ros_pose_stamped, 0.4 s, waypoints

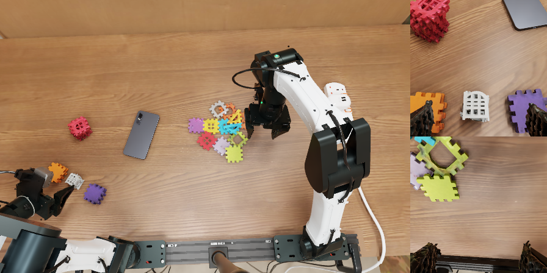R 307 -131 121, -35 7 -93, -5 -100 -5, 59. L 195 438 99, 64 -40 -66, -52 -86 1, 70. Camera 33 32 908, 33 0 -94, -4 -100 -1
right_pose: {position: {x: 0.3070, y: -0.1310, z: 0.1213}, orientation: {x: -0.983, y: 0.021, z: 0.179, w: 0.031}}
right_gripper: {position: 0.0593}
left_pose: {position: {x: 0.1955, y: 0.4379, z: 0.0991}, orientation: {x: 0.878, y: -0.242, z: 0.395, w: 0.117}}
left_gripper: {position: 0.0702}

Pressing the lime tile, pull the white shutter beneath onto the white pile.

right_pose: {position: {x: 0.3029, y: -0.1495, z: 0.1285}, orientation: {x: -0.986, y: 0.012, z: 0.167, w: 0.025}}
right_gripper: {position: 0.0597}
left_pose: {position: {x: 0.1826, y: 0.4539, z: 0.1144}, orientation: {x: 0.878, y: -0.254, z: 0.394, w: 0.099}}
left_gripper: {position: 0.0701}
